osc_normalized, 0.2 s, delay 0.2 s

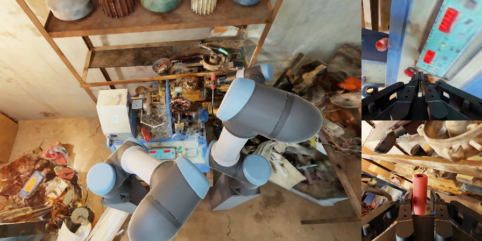R 483 -208 166, 35 69 -64, 46 -72 -52, 30. L 148 156 -67, 85 45 -25, -10 -32 -94, 1. Camera -200 -5 1027, 48 -1 -88, -6 -100 -1

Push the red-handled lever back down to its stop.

[0.021, 0.000, -0.033, 0.021, 0.015, -0.034, 0.29, 0.002, 0.046, -0.035, 0.040, 0.042, 0.014, 1.00]
